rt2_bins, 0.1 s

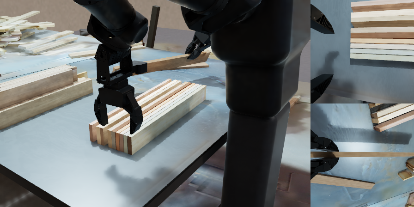R 452 -406 128, 54 19 -82, 83 -32 47, 14. L 259 308 89, -1 0 -100, -100 -7 1, 94. Camera -306 910 533, 54 -74 -39, -81 -59 0

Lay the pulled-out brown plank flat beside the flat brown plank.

0 133 118 127 124 119 119 255 128 128 128 128 128 128 0
